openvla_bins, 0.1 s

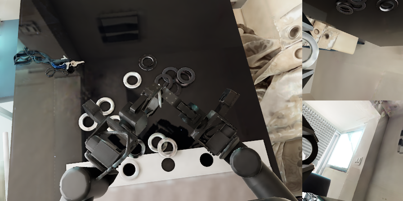R 41 -19 691, -77 -62 -13, -6 -13 99, 51. L 15 -17 692, 62 -67 40, -2 -52 -85, 65. Camera 843, 0 -33 -94

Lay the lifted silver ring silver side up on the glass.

132 126 129 129 129 128 129 124 128 128 128 127 129 125
